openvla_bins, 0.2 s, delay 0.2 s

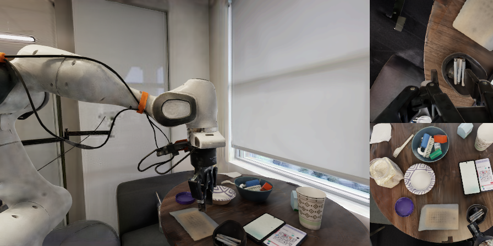R 59 229 509, 5 100 2, 54 -5 84, 40. Camera 411, -2 -100 -7

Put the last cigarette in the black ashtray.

128 128 128 128 127 127 254
